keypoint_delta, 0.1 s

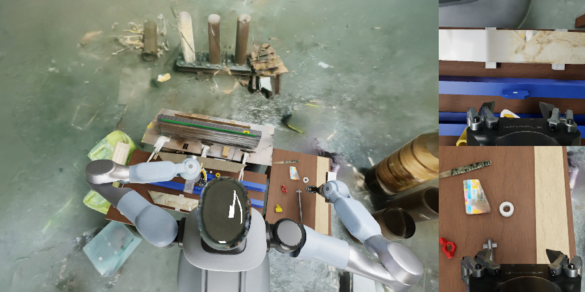R 516 1281 381, 5 96 28, 98 0 -21, 87. L -140 1238 404, 2 100 7, -98 0 21, 72. Camera 1794, -1 88 47, 100 2 0

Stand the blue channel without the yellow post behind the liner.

R546509477497502498505501495 L499501495507500502497500501
